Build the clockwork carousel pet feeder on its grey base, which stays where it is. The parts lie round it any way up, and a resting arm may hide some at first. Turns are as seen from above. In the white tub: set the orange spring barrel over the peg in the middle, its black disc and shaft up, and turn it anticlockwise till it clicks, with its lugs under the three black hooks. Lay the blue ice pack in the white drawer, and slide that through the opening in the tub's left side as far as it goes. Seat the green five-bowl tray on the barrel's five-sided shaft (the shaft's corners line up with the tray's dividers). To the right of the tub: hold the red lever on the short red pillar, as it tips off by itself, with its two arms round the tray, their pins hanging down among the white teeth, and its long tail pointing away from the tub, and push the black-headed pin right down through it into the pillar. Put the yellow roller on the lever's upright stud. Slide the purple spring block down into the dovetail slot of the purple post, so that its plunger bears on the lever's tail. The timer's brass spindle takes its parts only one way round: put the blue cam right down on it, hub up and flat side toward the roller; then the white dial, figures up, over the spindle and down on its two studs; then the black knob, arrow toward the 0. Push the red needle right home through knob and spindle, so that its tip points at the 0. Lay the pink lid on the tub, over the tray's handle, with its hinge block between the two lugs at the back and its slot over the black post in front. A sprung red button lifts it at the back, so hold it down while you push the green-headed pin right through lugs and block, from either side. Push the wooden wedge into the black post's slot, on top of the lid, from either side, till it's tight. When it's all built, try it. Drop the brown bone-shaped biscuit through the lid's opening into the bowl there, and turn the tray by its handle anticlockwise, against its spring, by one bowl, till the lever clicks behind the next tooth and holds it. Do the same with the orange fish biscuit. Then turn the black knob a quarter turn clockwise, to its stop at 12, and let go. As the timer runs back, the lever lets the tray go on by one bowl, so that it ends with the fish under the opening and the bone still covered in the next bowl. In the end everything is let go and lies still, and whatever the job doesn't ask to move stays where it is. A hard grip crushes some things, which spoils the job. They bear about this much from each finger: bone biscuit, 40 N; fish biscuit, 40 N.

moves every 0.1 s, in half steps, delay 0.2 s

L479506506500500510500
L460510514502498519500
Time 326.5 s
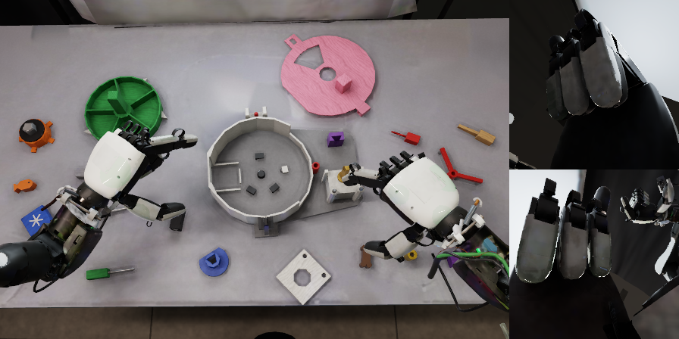C570 R544684299418557493527528408094 L468679314596529496520448583095

L438512525504498527492
L426512529505498532492
L438508525504498525494
L439506523503498526492
L434512523504498530493
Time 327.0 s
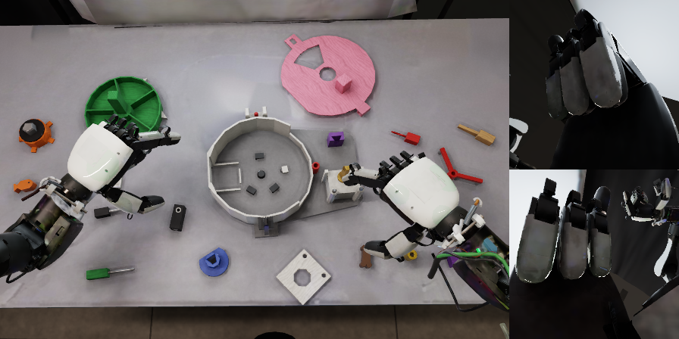C570 R544684299418557493527528408094 L457681318588547497529451582090

L438510522504498527495
L433508525504498527493
L429510526504498530494
L436510523503498526495
L436510523503498526495
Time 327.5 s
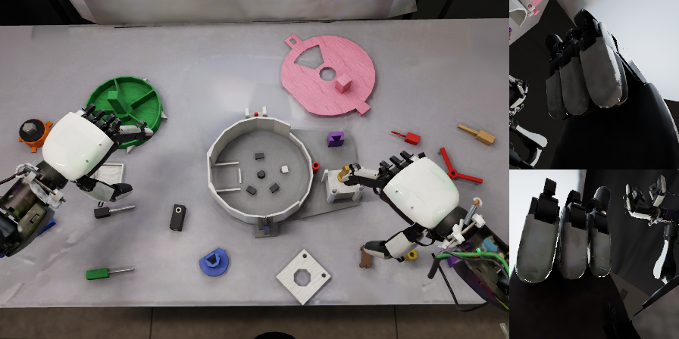C570 R544684299418557493527528408094 L442685323574567499540457581081

L432512524504498530500
L438512522503498529500
L436512523503498529500
L432514524503498529500
L441514519502498524500
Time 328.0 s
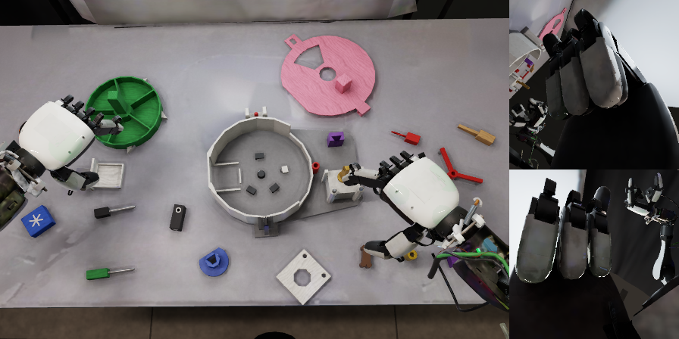C570 R544684299418557493527528408094 L428688328557582501549465580077

L439514520503498526500
L437516520503500529500
L441516519502498524500
L441514522503498526500
L435518521503498529500
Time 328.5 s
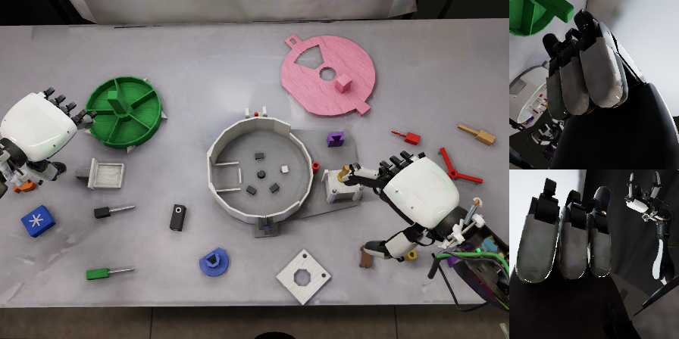C570 R544684299418557493527528408094 L414690333537593504555474580077

L443516518502498524500
L443516518502498524500
L438518522503500529500
L444518520502498524500
L450516517502498522500
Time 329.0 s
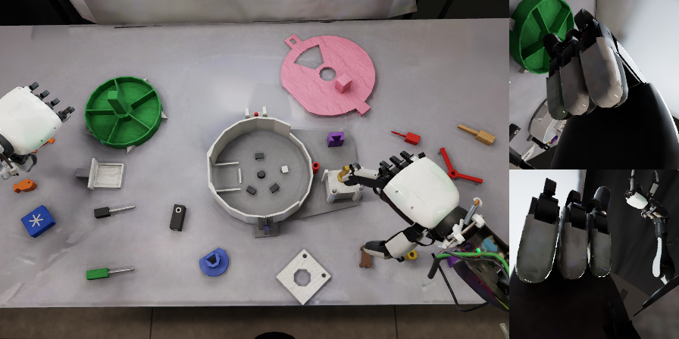C570 R544684299418557493527528408094 L399693338514599507559485579077

L456516515502498519500
L460514511501498517500
L469514509501500514500
L478510508500500510500
L482510507501498507500
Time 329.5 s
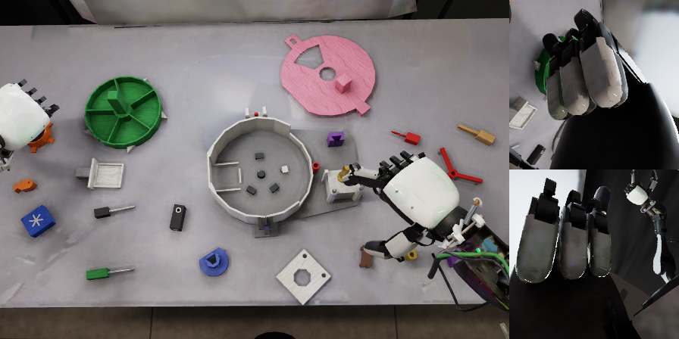C570 R544684299418557493527528408094 L387695342494599510560496580077

L484508505499498506500
L485506504499500506500
L485506504501500504500
L485506504501498504500
L488508504501498507500
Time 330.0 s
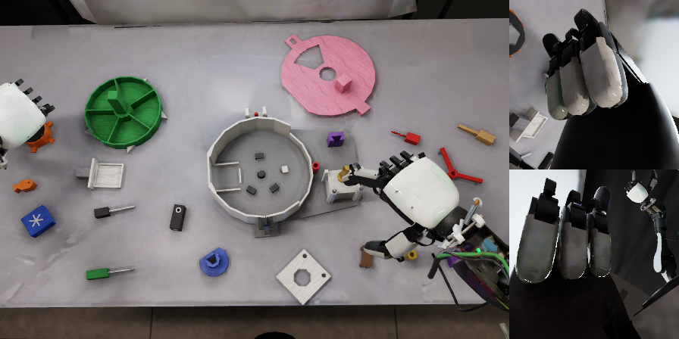C570 R544684299418557493527528408094 L383696343488599510560499580077

L493506503
L497504503
hold
hold
hold
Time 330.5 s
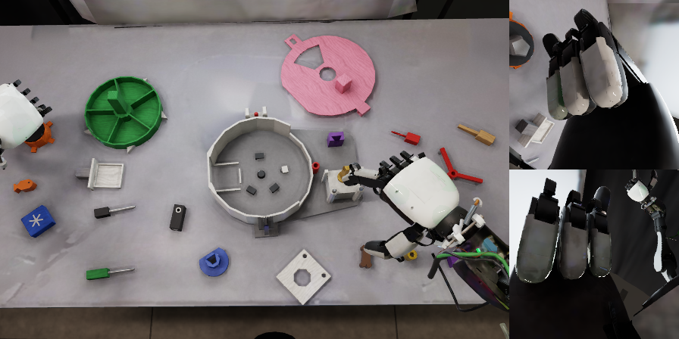C570 R544684299418557493527528408094 L380697344484598510560502580077

hold
hold
hold
hold
hold
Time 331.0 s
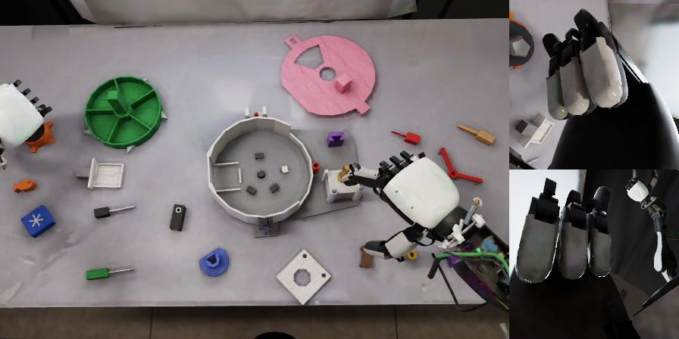C570 R544684299418557493527528408094 L380697344484598510560502580077

L509508505500502500500
L519518511502504499500
L526528513
L524534511500504500500
L519530508
L511528504500504500500
L505524503
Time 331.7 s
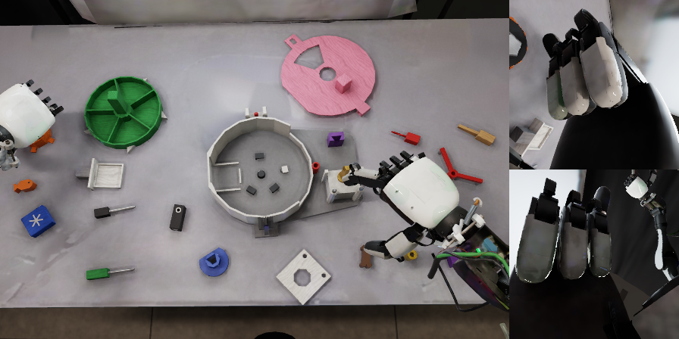C570 R544684299418557493527528408094 L385702347485598511562500579077

L501522502
L503520500
L503514500
L500512500
L497514500
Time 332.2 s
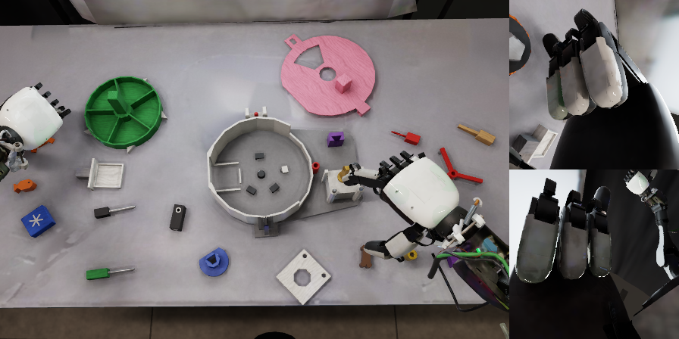C570 R544684299418557493527528408094 L386706348485598512562500578077

L497514500
L500512497
L500506497
L499502498497500500460
L499500498498500501460
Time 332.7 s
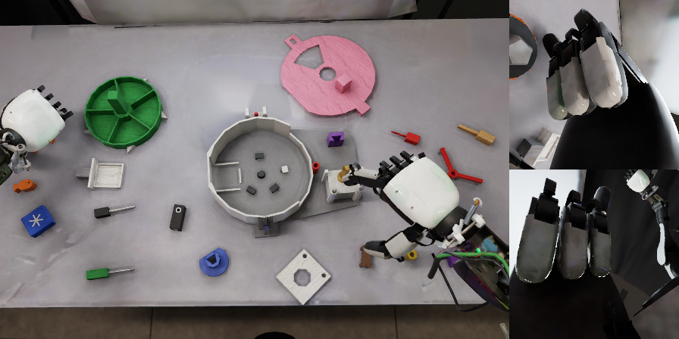C570 R544684299418557493527528408094 L385709348485598512563500578077

L497498500501502502460
L500500500500500500460
L500500500500500500460
L502500499500500500460
hold
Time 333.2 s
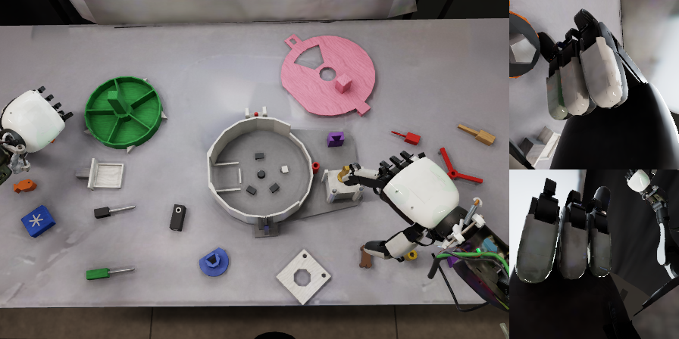C570 R544684299418557493527528408094 L385709347485598511563501578054

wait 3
L501484502
L500468503
L514454502496498495490
L526442500495496494490
L544446498492494491490
L559456494490492490490
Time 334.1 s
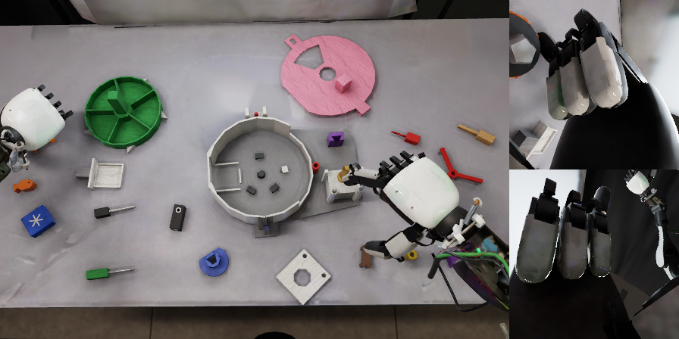C570 R544684299418557493527528408094 L388704346487599507562502579054

L556468493491492492490
L561474490492494491490
L565476489491494492490
L571478486490494490490
L549482494495498494490
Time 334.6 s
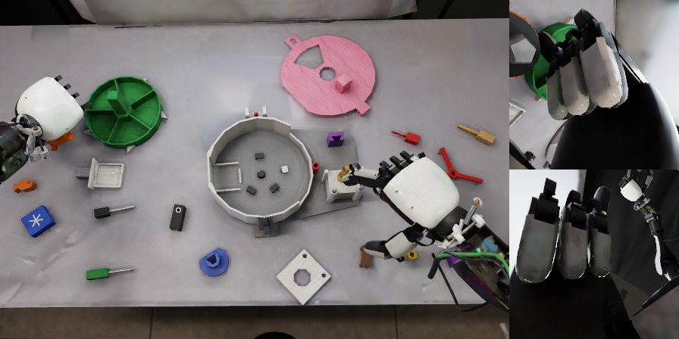C570 R544684299418557493527528408094 L403699343495600497557505582054

L548484492496498495490
L557484488493498498490
L567480487492498496490
L552486494
L549488494
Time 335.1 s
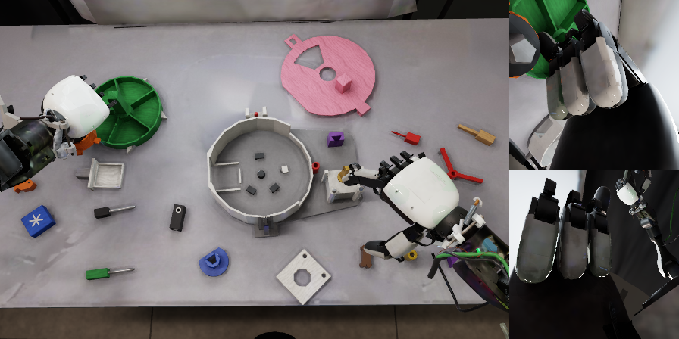C570 R544684299418557493527528408094 L418696340500599490555509583054

L560488488497500500490
L573486485493498498490
L561488492
L561488492
L567488487498502504490
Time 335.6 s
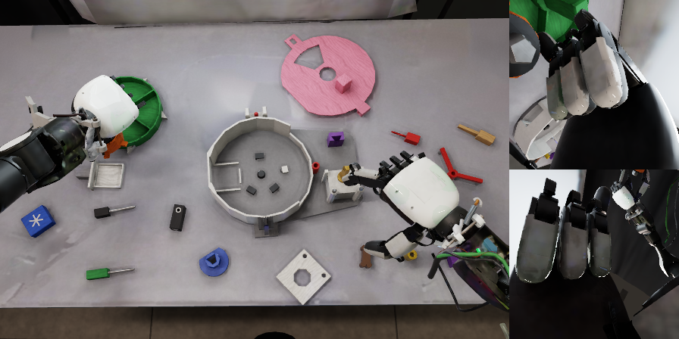C570 R544684299418557493527528408094 L431693338500599487556510583054

L577486487
L558492492
L558490492504506505490
L564488490503506510490
L577486487503504510490
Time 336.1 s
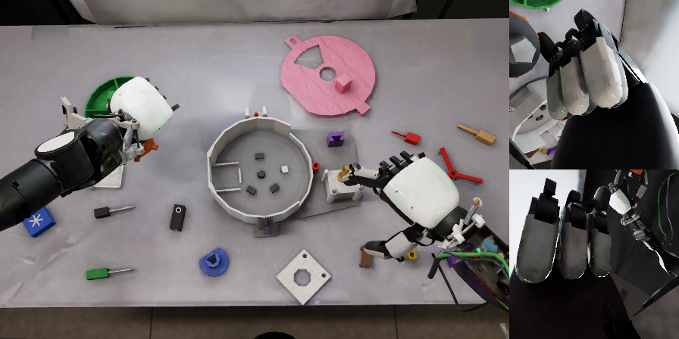C570 R544684299418557493527528408094 L445691335498599486555513582054

L561492490
L564492490505506503490
L565488489508504507490
L575484488509506511490
L561490490504504505490
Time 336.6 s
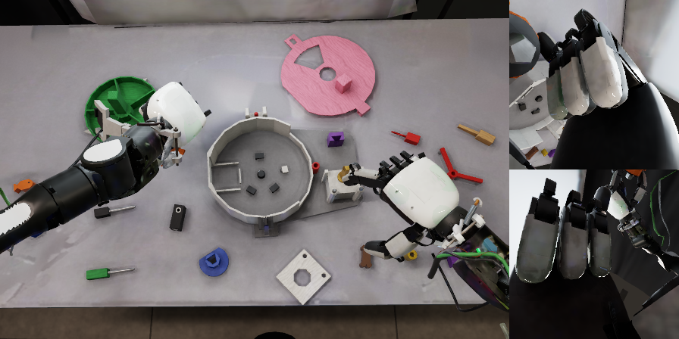C570 R544684299418557493527528408094 L457689333491599489555514582054

L567492487507504502490
L570488488509502505490
L578486489512504508490
L562490491508506504490
L567492487508506501490
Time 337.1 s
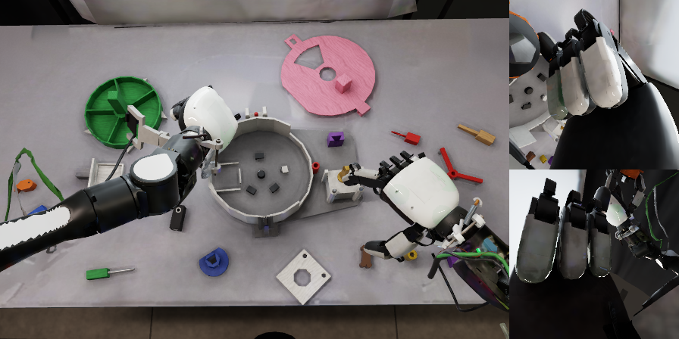C570 R544684299418557493527528408094 L470686331486599495554512583054

L570492488514500502490
L577488487515500503490
L586508482514502502490
L587526481512502498490
L566528486508502501490
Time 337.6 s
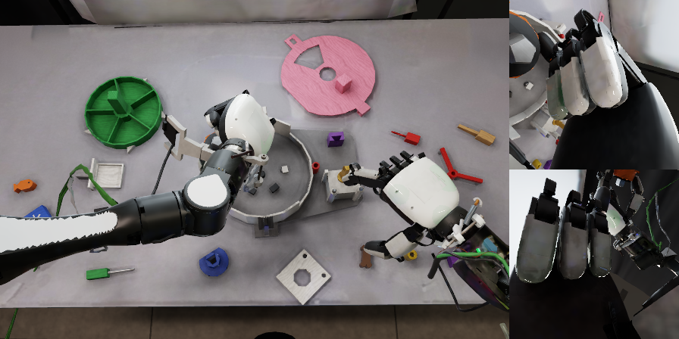C570 R544684299418557493527528408094 L487684328485599505554504584054

L545538489
L531542493503500500490
L523540497
L520534497
L514520499
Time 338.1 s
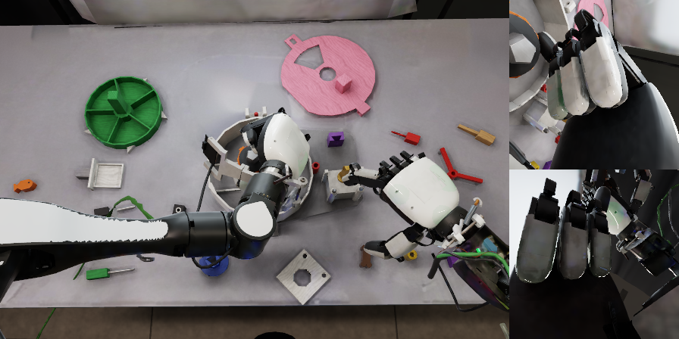C570 R544684299418557493527528408094 L497692325485598509555501583053

L509516498
L507514502
L503516503
L503516503
L504514502
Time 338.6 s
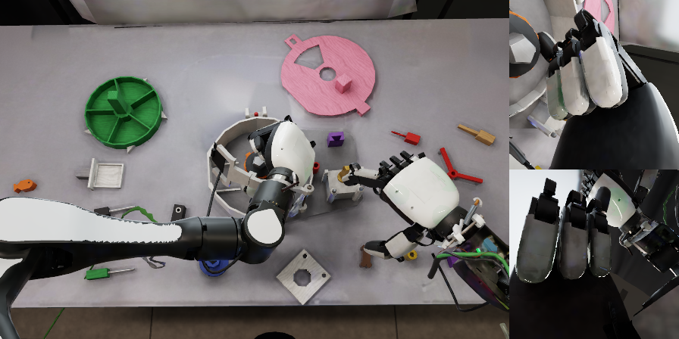C570 R544684299418557493527528408094 L500698324485598509555501583053

L504510502
L504508502
L504508502
L501506502
hold
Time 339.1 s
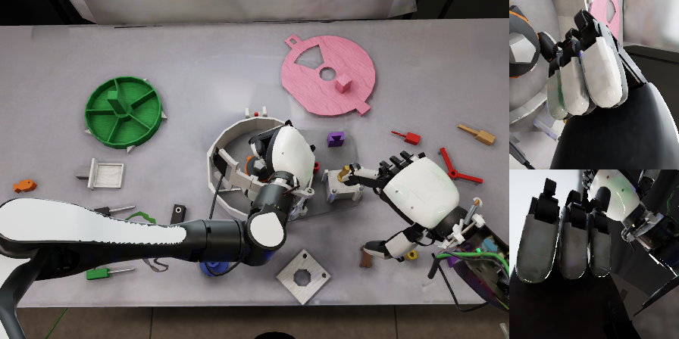C570 R544684299418557493527528408094 L500701324485598509555501583053

hold
L501498504
L501498504
hold
hold
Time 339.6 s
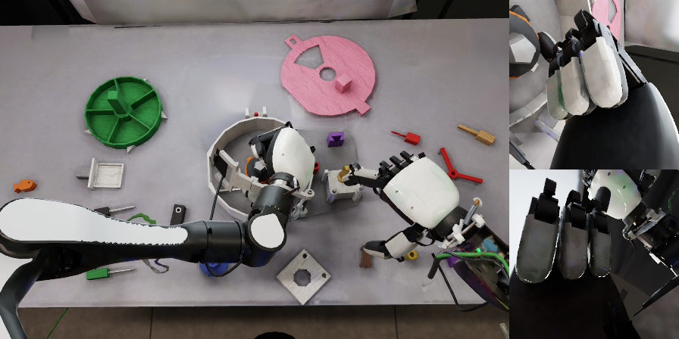C570 R544684299418557493527528408094 L500702324484598509555501583053

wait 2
L501502502500498500490
L501506502
L501508502500496500490
L501508502
L500506500
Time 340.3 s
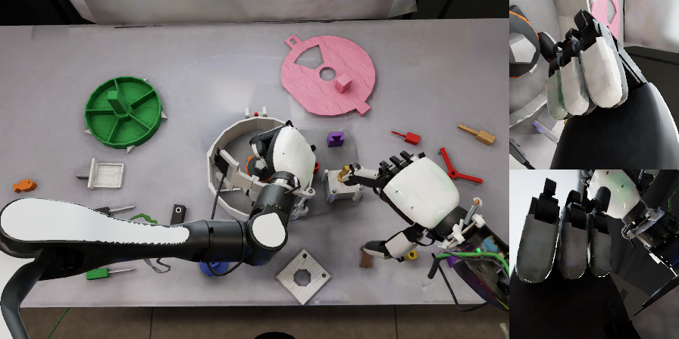C570 R544684299418557493527528408094 L500702324485598509554501584053

hold
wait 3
L500502500
L501506502
L503510500
L503512500
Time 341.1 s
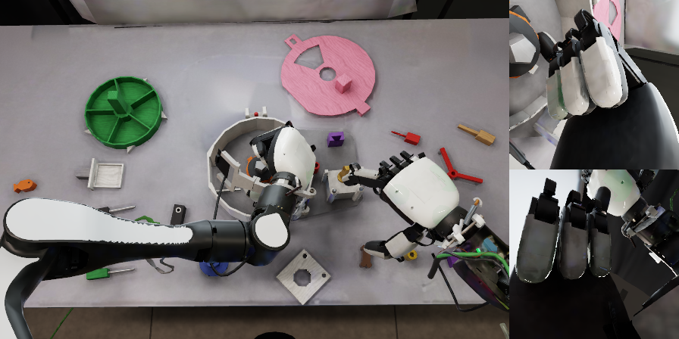C570 R544684299418557493527528408094 L501703325484598509553501585053

L502512499
L502510499
L501506502
L501506502
L501506502
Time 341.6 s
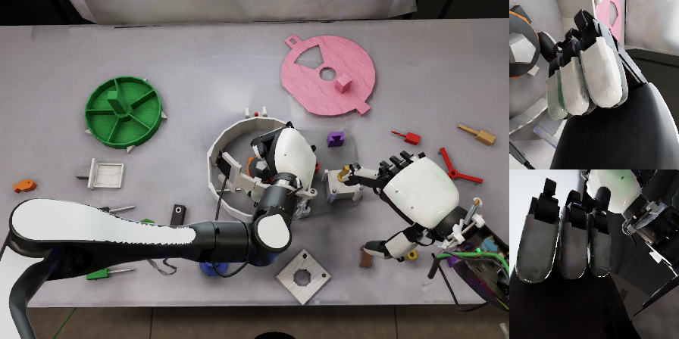C570 R544684299418557493527528408094 L501704325484598510553500585053

L500506500
L501504502
L501506502
L501506502
L501504502
L500504500
L500506500
L501506502
L501504502
L500504500
L500504500
L497504500
L496504498
L495504497
L496504495
L496504495
L496504495
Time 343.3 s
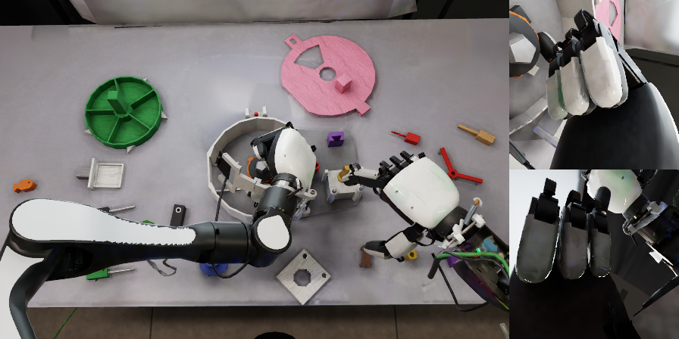C570 R544684299418557493527528408094 L501704325484598510553500585053

L496504495
L498504494
L499500498
hold
hold
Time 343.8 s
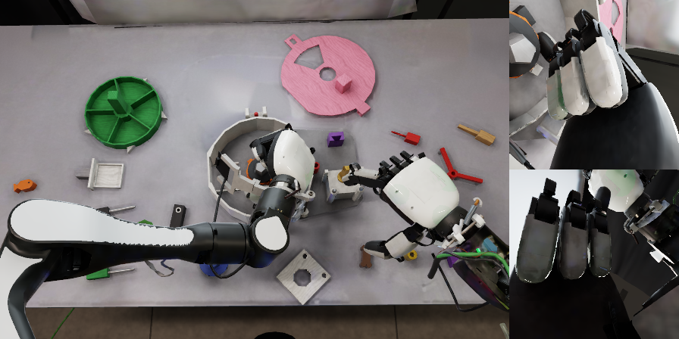C570 R544684299418557493527528408094 L500705324485598509554500584053

L501498502501490502490
L504498502500482500490
L503500500500472500490
L506500501500466500490
L506500501500462500490
L507498499500460500490
L507498499498460501490
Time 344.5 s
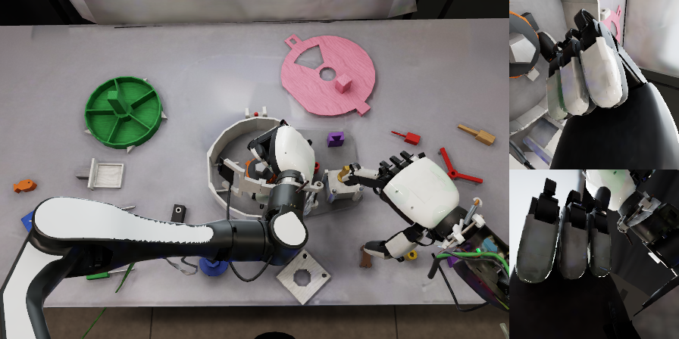C570 R544684299418557493527528408094 L500706324483598506536501593053

L507498499500460500490
L507496499500460500490
L507496499500462500490
L508496501500468500490
L507496499500474500490
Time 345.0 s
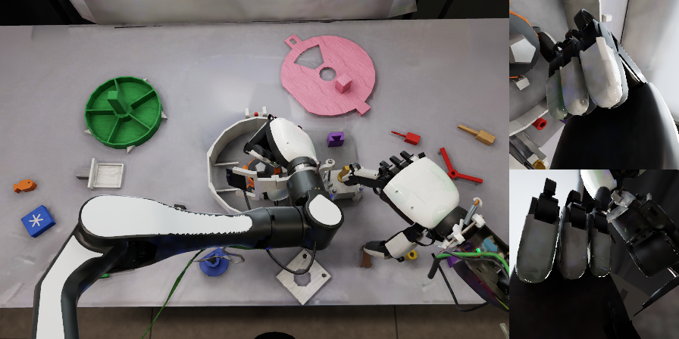C570 R544684299418557493527528408094 L500706324483599498500502600053

L507496499500486500490
L507496499
L504496502
L503496503
L503496500
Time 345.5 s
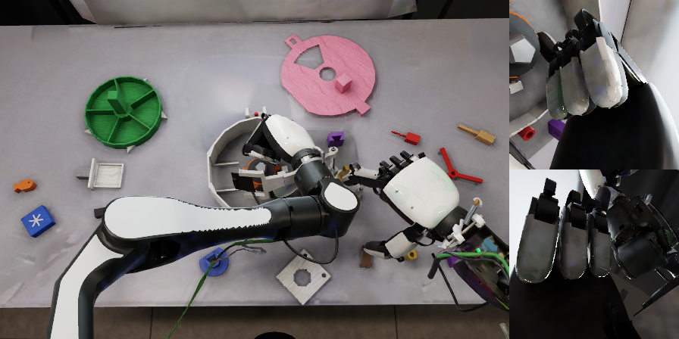C570 R544684299418557493527528408094 L500706324483598496488502599053

L501496502
L501496502
L501496502
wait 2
L503498500500500500516
L503498500500500500516
L502498499500500500512
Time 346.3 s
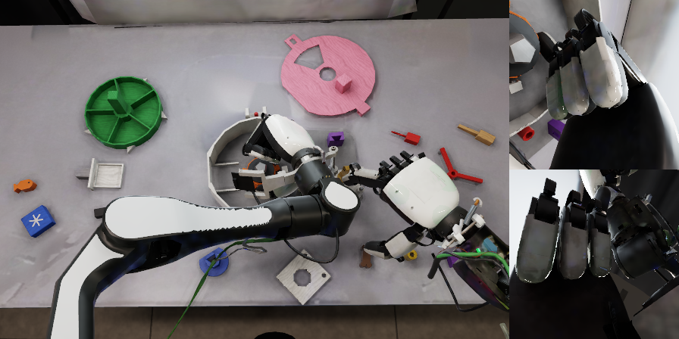C570 R544684299418557493527528408094 L500706324483598496488502599053

L502504499500502500508
L497510497498502501506
L496510495498502501506
L497506497498502501505
L499502498500500500505
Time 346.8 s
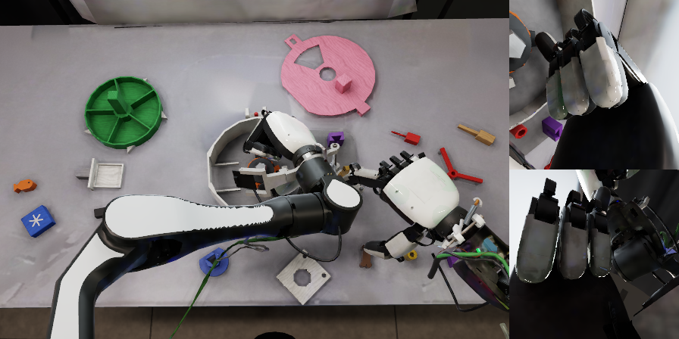C570 R544684299418557493527528408094 L500704325483599497487501599058

L500488503500500500505
L500474503500500500505
L496454501500498500500
L491438502502494499500
L468436498502490499500
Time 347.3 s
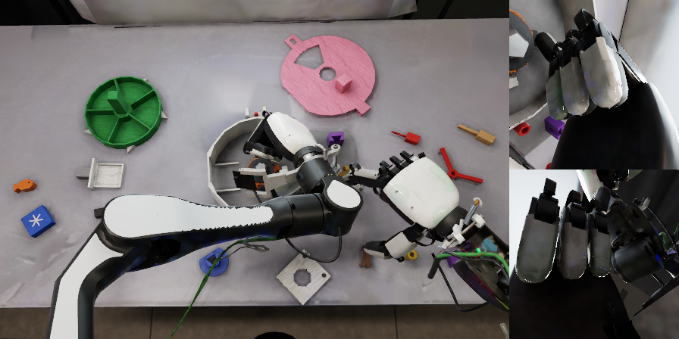C570 R544684299418557493527528408094 L501701324483598496488502599059

L444440491501486502500
L425460486501484502500
L417478482500486500500
L415490481498488501500
L414494482500488503500
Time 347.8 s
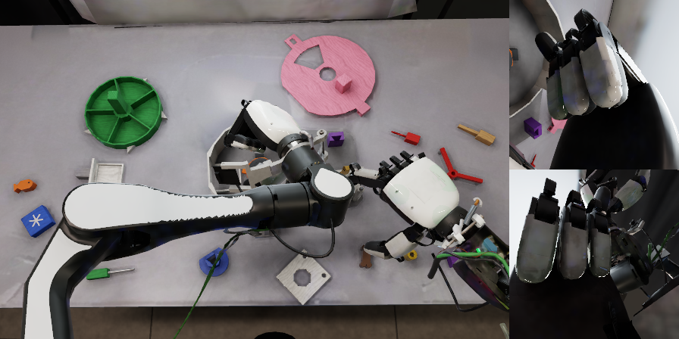C570 R544684299418557493527528408094 L490690322484599495479501598059

L414496482501488502500
L415498481500490500500
L442498488498492501500
L439498488500492503500
L432500486501492502500
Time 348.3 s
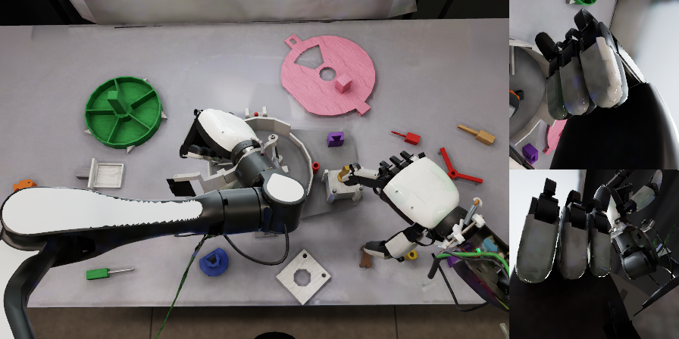C570 R544684299418557493527528408094 L473689317484598494471501596059

L421500479500492500500
L439498488500494500500
L440496489501492502500
L433498484501492502500
L422500480500492500500
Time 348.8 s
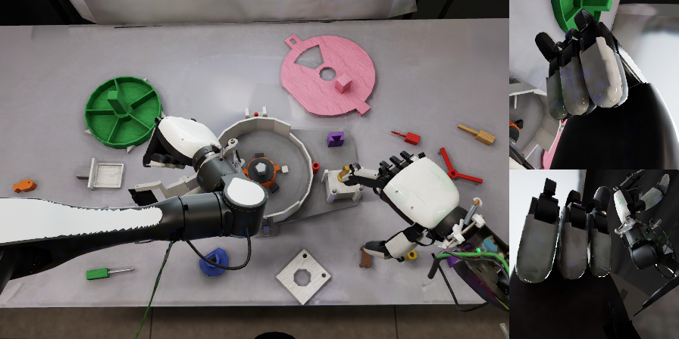C570 R544684299418557493527528408094 L460689314484599494466501594059

L440498486500492503500
L439496488500492503500
L433498484500494500500
L422498480500492500500
L437496486501492502500
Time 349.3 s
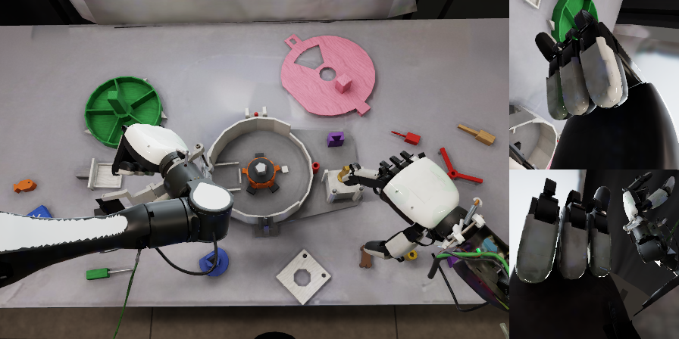C570 R544684299418557493527528408094 L448690311484599492462501593059

L439496488501492502500
L433498484501492502500
L421498479501492502500
L439496485500492503500
L440494486500492503500
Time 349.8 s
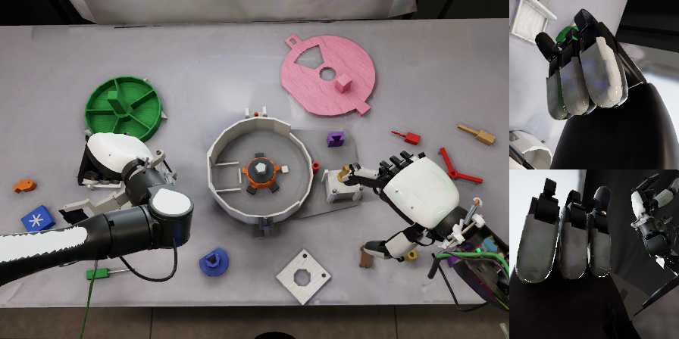C570 R544684299418557493527528408094 L434690307485599492457501590059

L435498483500492500500
L421498479500492500500
L439494485500492503500
L439496485501492504500
L435502483501492502500
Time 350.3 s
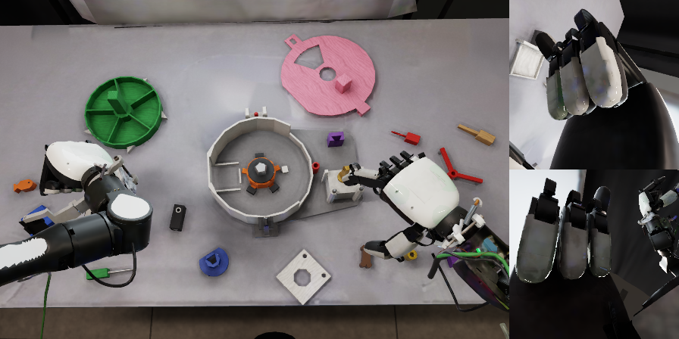C570 R544684299418557493527528408094 L419690303485598491452501588059

L423504477498490501500
L422508480500488503500
L436514485500488503500
L449516487500490503500
L461516490498494501500
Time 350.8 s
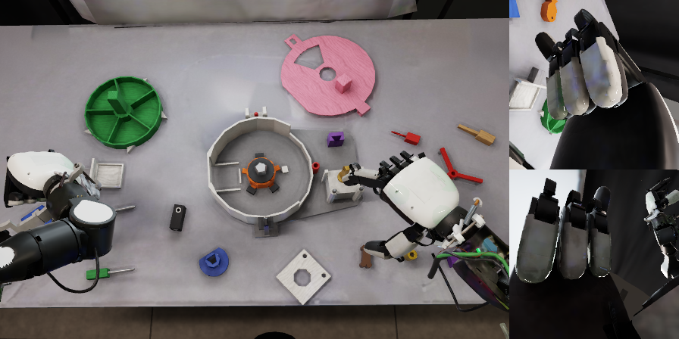C570 R544684299418557493527528408094 L405692300486599491446500584059

L477510493
L483510495500496503500
L486514496
L487516497500496500500
L492516496
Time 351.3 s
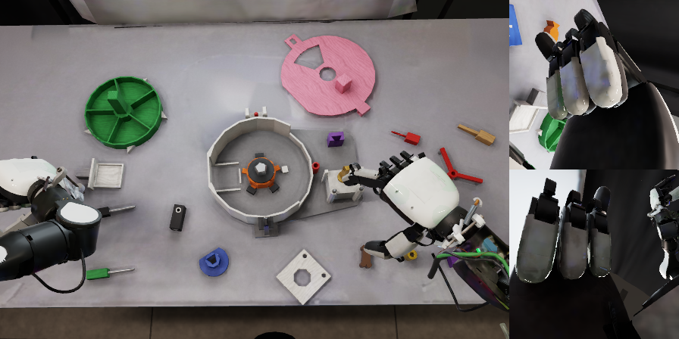C570 R544684299418557493527528408094 L398695298486598490441500581059

L492514496
L492514496498498501500
L490514498
L494510499
L499504498
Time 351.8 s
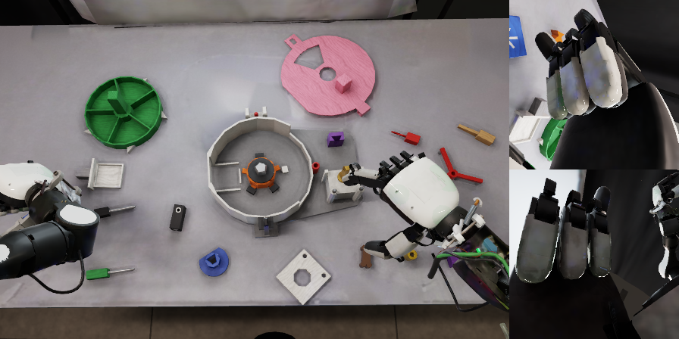C570 R544684299418557493527528408094 L396699297486598489440500580059

hold
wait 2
L496510508500498500500
L495518517
L495528519499498498500
L495532517
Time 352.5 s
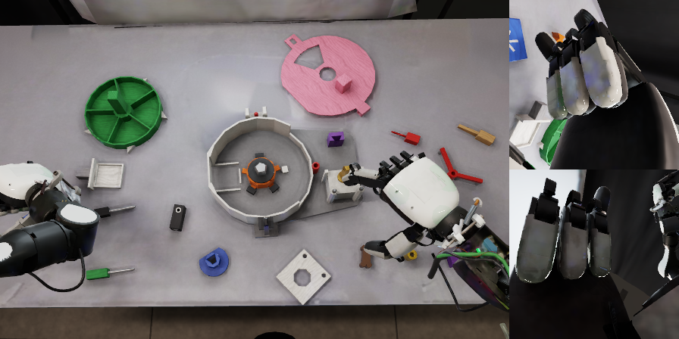C570 R544684299418557493527528408094 L395700298485598489439500580059

L496530511
L498526507
L500522503
L498518501
L498516501
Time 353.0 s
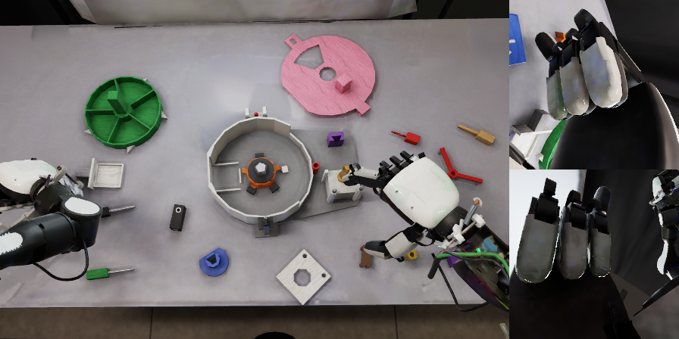C570 R544684299418557493527528408094 L394706301486598488439501579059

L497516500
L499516498
L499514498
L500508500
hold
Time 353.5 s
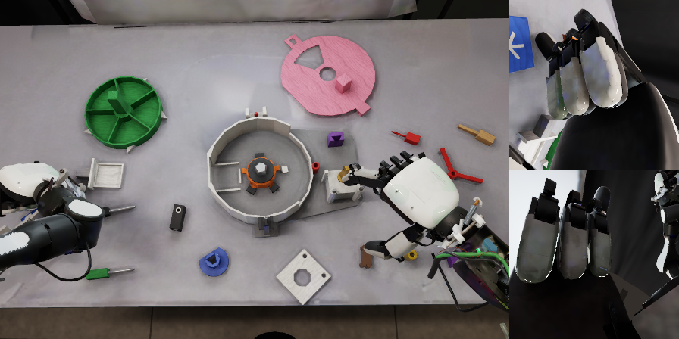C570 R544684299418557493527528408094 L393710301487598488438501579059

L500500500500500500460
L500500500500500500460
L500500500500500500460
L500500500500500500462
L500500500500500500462
